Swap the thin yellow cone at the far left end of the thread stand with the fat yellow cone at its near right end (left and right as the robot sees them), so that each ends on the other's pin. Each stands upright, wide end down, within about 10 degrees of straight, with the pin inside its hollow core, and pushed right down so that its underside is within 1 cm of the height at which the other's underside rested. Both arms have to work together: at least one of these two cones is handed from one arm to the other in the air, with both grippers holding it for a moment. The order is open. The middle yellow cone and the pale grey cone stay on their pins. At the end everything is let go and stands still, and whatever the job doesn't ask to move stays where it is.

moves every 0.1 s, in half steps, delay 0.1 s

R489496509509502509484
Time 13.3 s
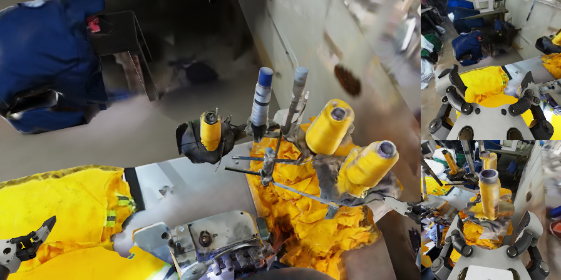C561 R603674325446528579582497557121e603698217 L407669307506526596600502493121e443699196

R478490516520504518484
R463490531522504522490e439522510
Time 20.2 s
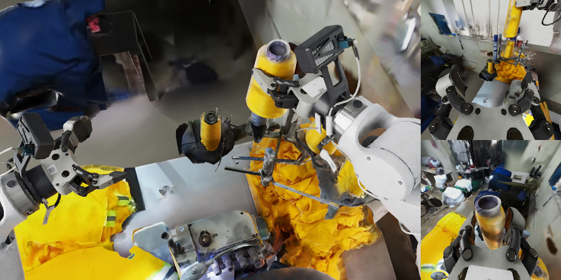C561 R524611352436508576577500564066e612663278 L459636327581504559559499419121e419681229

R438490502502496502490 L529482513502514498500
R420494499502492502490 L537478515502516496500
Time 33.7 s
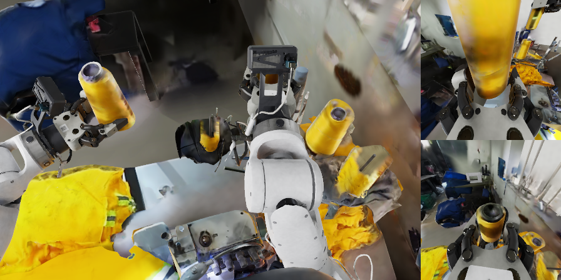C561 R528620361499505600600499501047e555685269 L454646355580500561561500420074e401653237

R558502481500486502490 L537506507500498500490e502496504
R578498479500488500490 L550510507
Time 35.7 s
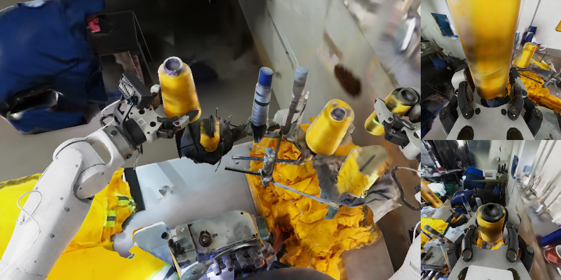C561 R583629346466505594594500534047e591696254 L490652363577500564564500423074e414659248

R527558494500498502490e529522424 L537514511500498500490
R533578495 L547512508e533516513
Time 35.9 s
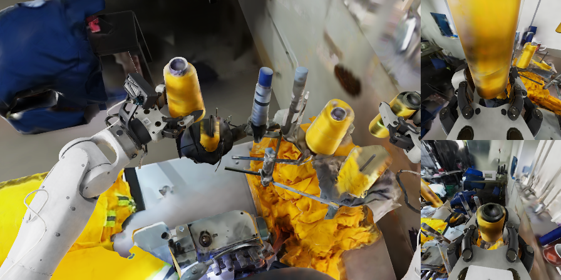C561 R585630345466504594594500534047e592697251 L491653363576500565565500424074e415659248

R524554498 L534508505
R514544499 L524510506
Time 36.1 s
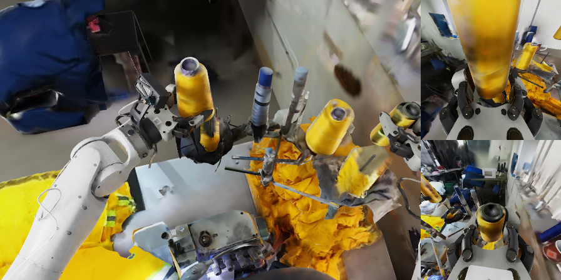C561 R589639345465505594594500535047e593699243 L497654364576500565565501424074e419660250

R510538499 L519512510
R510542499 L524512506
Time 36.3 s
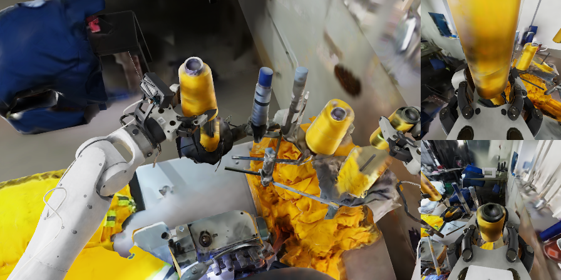C561 R590642345465505594594500535047e592700240 L499655365576500565565500424074e420661251

R508534499 L520508506
R506528499 L516504503
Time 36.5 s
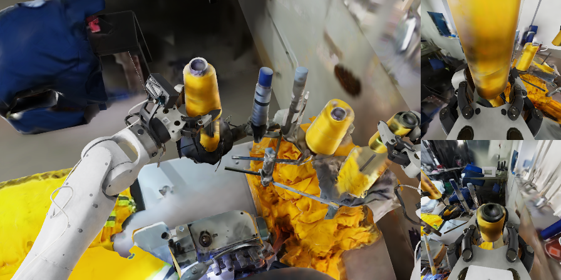C561 R590646345465505594594500535047e591701238 L501656366576500565565500424074e422661252

R506522499 L512504503
R506518499 L510504503
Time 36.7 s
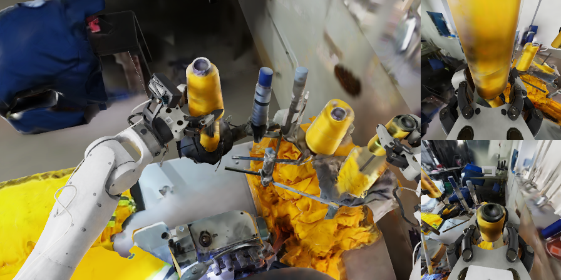C561 R591648344465505594594500535047e590702236 L502656366576500565565500424074e423661252

R504516500 L510504503
R504514500 L510502503
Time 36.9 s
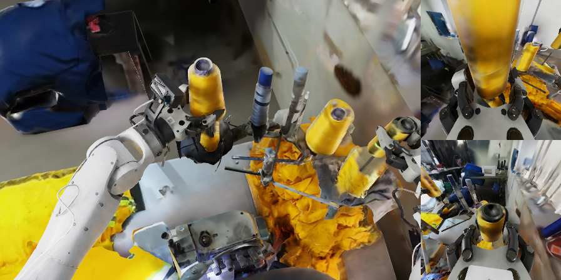C561 R591650344465505594594500535047e590702235 L503657367576500565565500424074e423662253

R504514498 L510504503
R504514498 L508502503
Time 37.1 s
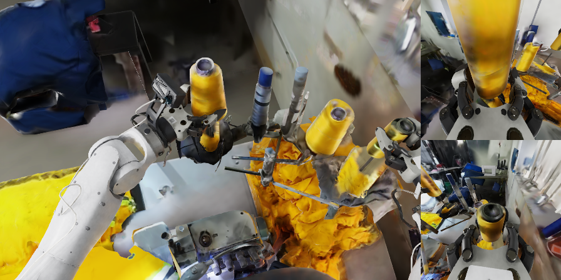C561 R591651344465505594594500535047e589702234 L504657367576500565565500424074e424662253

R504510500 L506502501
R502504500
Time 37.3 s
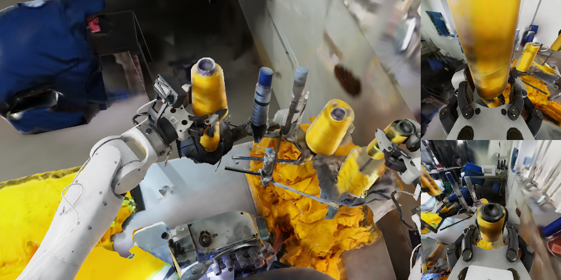C561 R592652344465506594594500535047e589702234 L504657367576500565565500424074e424662253

hold
hold
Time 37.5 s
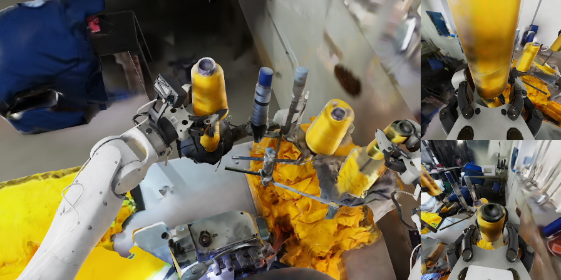C561 R592652344465506594594500535047e589702233 L504657367576500565565500424074e425662253

R502510498 L502510500
R502522498 L502520502
R500540498 L502538500
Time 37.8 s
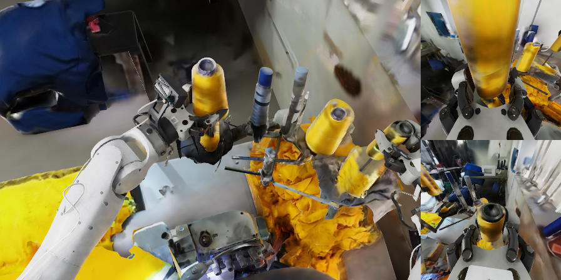C561 R592653344465505594594500535047e588702233 L504658367576499565565500424074e425662253

R500550500 L502552498
R500564500 L502568498
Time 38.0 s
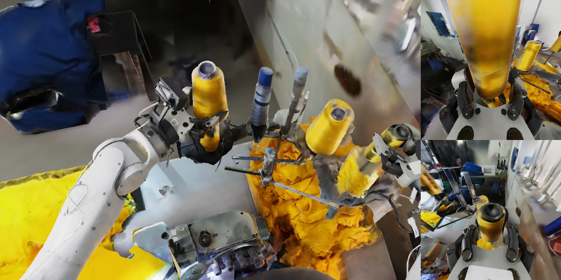C561 R592657344465505594594500535047e586703230 L504661368576499565565501424074e426663253

R500574500 L500576498
R500554498 L500556498
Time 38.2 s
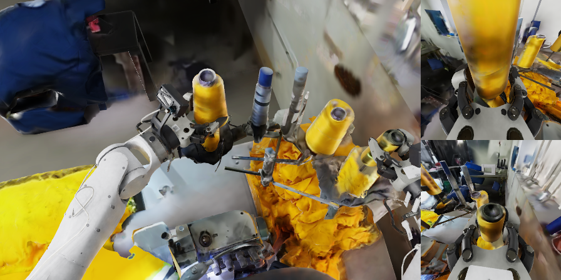C561 R592661344465505594594499535047e584703228 L504665368576499565565501424074e426664253

R500550498 L500552498
R500548500 L502550500
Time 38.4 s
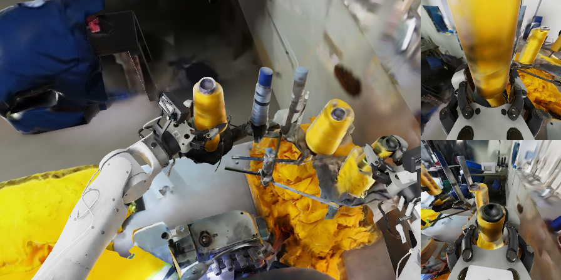C561 R592668344465505594594500535047e581704225 L504673368576499565565501424074e428666252

R500556500e507498467 L502560498
R500536500e521496470 L502540498
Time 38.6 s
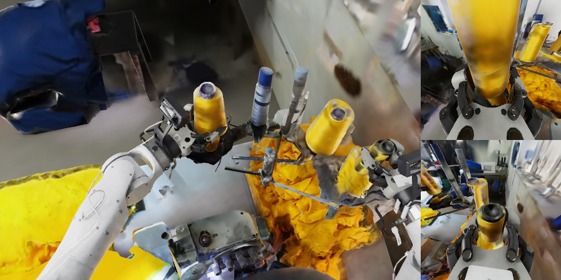C561 R592673344465505594594500535047e580704223 L504677368576499565565501424074e429667252

R500534498 L500530498
R502528500 L500528498
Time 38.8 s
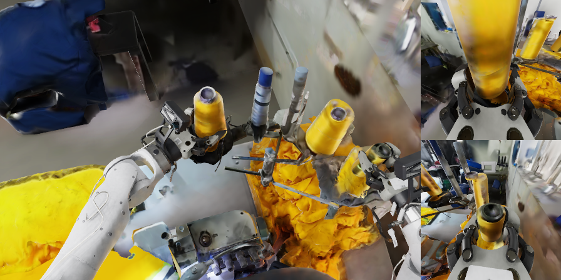C561 R592676344465505594594500535047e582704220 L504681368576499565565501424074e431667252

R498526500 L500530498e512514495
R498522500e522496480 L502524498
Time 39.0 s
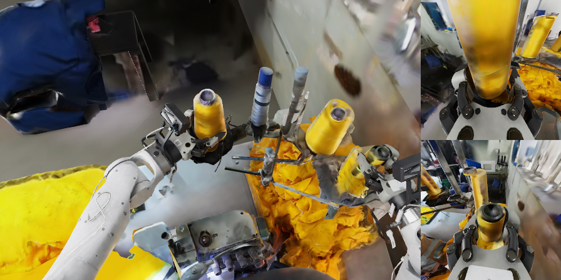C561 R592679344466505594594500534047e582704219 L504683368576500565565501424074e432668253

R498518500e528494478 L500516500
R500520498 L500516500
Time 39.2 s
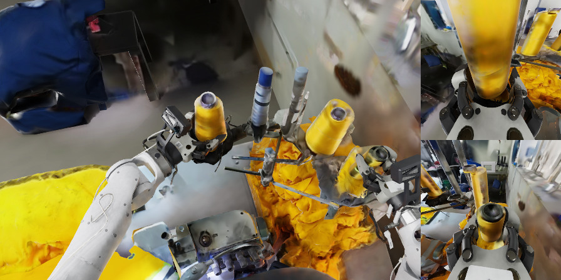C561 R592680344465505594594500535047e583703217 L504685368576500565565501424074e433669252

R500516500 L500518498
R500516500 L502518496
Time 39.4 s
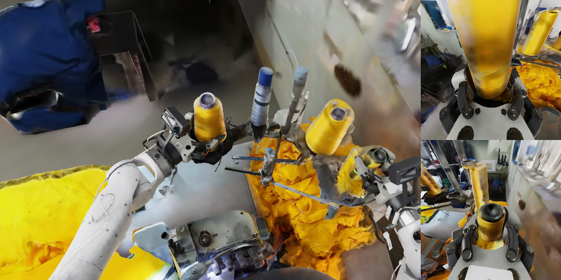C561 R592682344465505594594500535047e585703216 L504686368576499565565501424074e433669252

R498514500e519496488 L502516498
R498508500e521496488 L502510498
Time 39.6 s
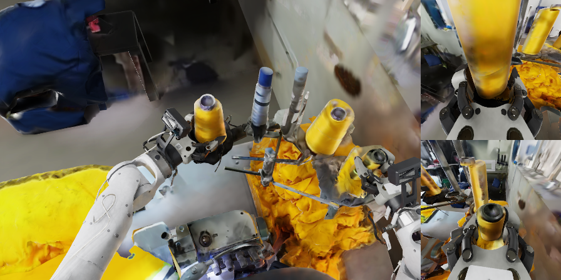C561 R592683344466505594594500535047e585703215 L504688368576500565565500424074e434669252

R500504500 L502506498
L500504498
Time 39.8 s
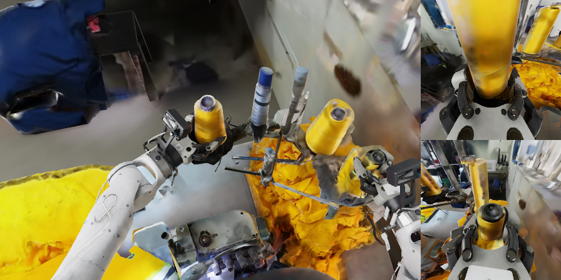C561 R592684344465505594594500535047e587703214 L504688368576500565565500424074e434669253

L500504498
L502504498
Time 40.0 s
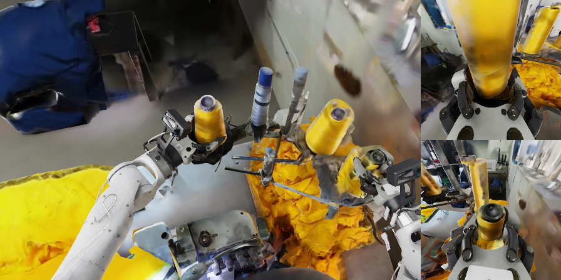C561 R592684344465505594594500535047e587702214 L504688368576500565565500424074e434669253

L502504498
hold
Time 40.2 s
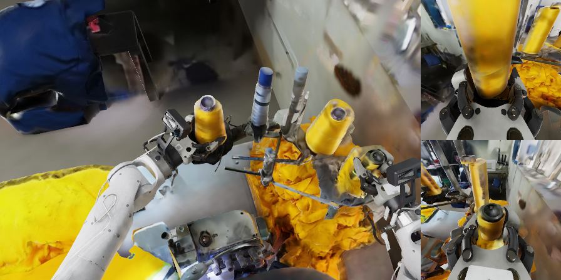C561 R592684344465505594594500535047e587702214 L504688368576500565565500424074e434669253

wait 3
R500502500500498500539 L500500498500500500537
R500502500500498500539 L500500500500500500537
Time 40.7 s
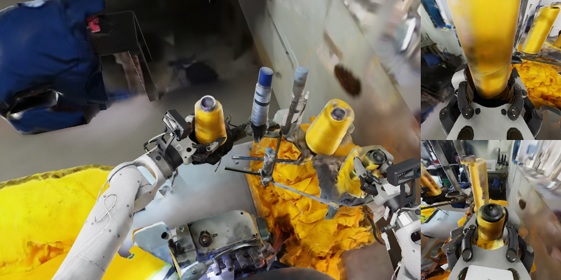C561 R592684344465505594594501535049e587702214 L505688367576500565565500424076e434669253

R500500498500500498534 L498500500500498500532
R498496498502500498514 L498502500500498500513
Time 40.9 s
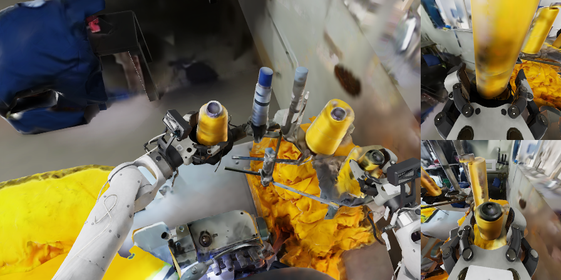C561 R592684344465506594594501535076e587702214 L505688367576499565565500424103e434670252

hold
hold
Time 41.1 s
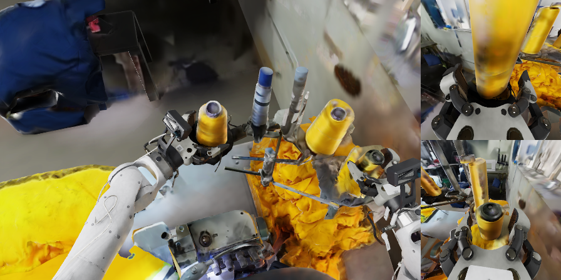C561 R592684344465505594594500535084e587702214 L505688367576499565565500424110e434670252

hold
hold
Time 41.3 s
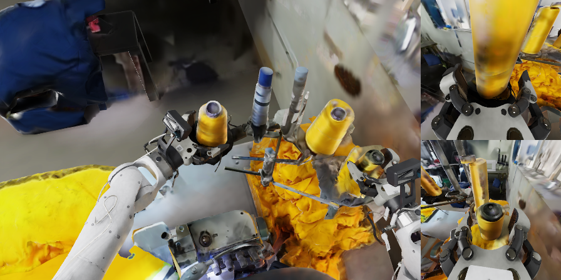C561 R592684344465505594594500535084e587702214 L505689367576499565565500424110e434670252

R510494475 L476494482
R521488450 L455490462
R525488442 L444492459
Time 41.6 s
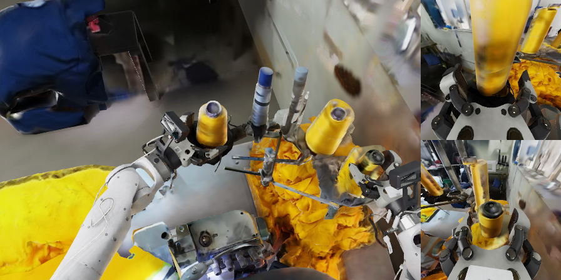C561 R592683342465505593594500535084e587702213 L504688366576499565565500424110e432670251

R516494461e520484456 L467494471
R519474451e529478450 L461468464
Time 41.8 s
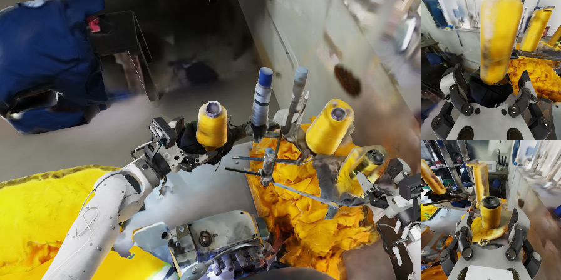C561 R595681336465504594594500535084e588701207 L497687361576500565565500424110e424672245

R524450432 L446442451
R522464454 L457458468
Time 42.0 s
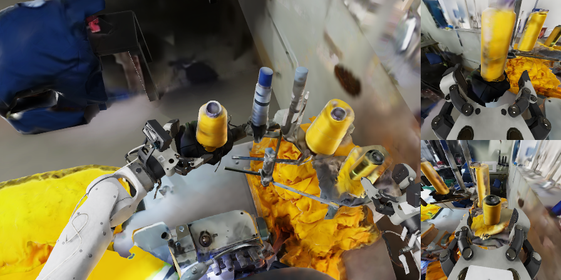C561 R597678330464504593593501536084e591699202 L493683357576500565565500424110e420671242

R509492485 L487486489
R502502500 L506502497
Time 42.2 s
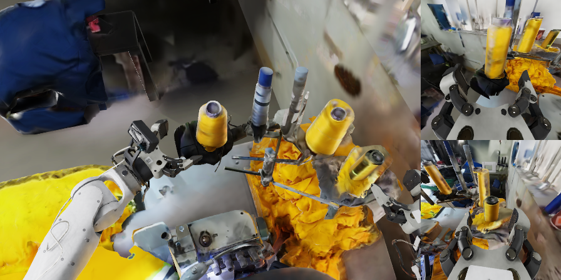C561 R598675326465505593594500535084e592697198 L489680355576499565565500424110e415671239

L504500498
L504500498
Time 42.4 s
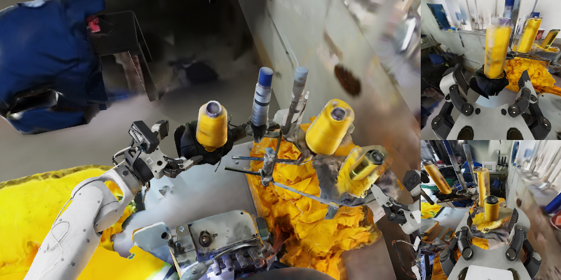C561 R598675326465505593594500535084e592697198 L489680355576499565565500424110e415671239

hold
hold
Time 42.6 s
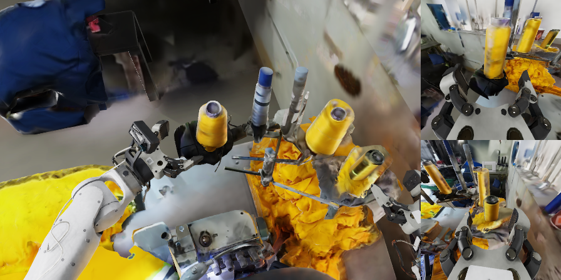C561 R598675326465505593594500535084e592697198 L489680355576499565565500424110e415671239

hold
hold
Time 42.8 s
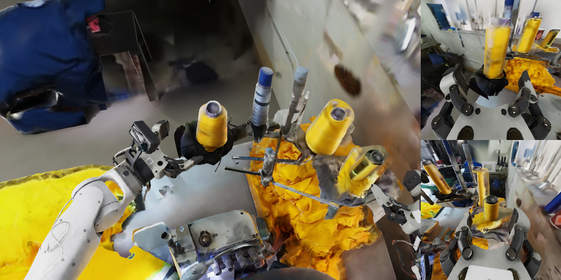C561 R599675326465505594594500535084e592697198 L489680354576499565565500424110e415671239

hold
hold
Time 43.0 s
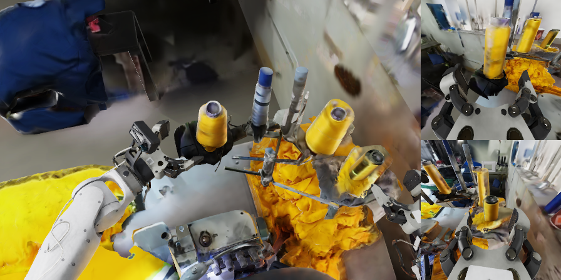C561 R599675326465505594594500535084e592697198 L489680354576499565565500424110e415671239

hold
hold
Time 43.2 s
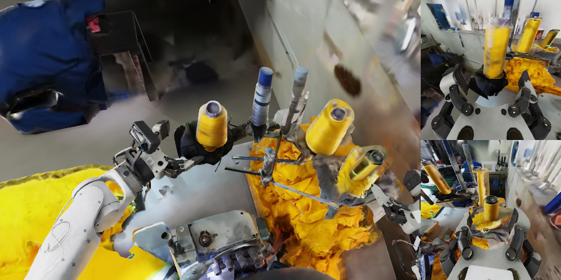C561 R599675326465505594594500535084e592697198 L489680354576499565565500424110e415671239

hold
hold
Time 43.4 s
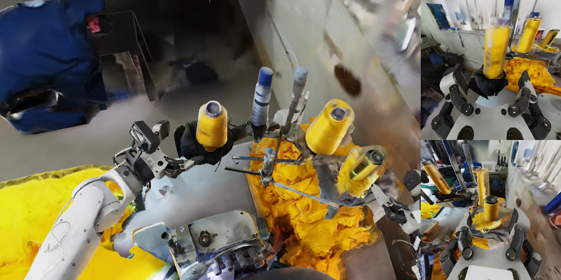C561 R599675326465505594594500535084e592697198 L489680354576499565565500424110e415671239

hold
hold
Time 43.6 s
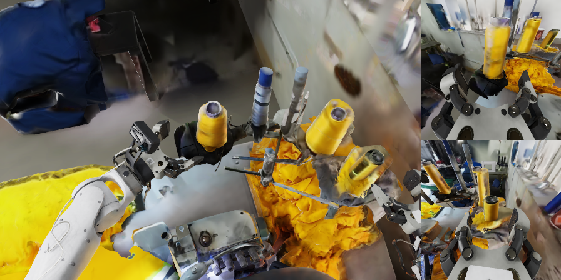C561 R599675326465505594594500535084e592697198 L489680354576499565565500424110e415671239

hold
hold
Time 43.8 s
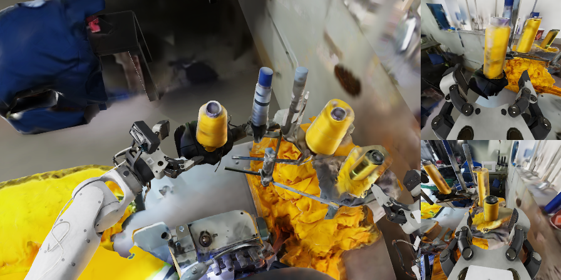C561 R599675326465505594594500535084e592697198 L489680354576499565565500424110e415671239

done
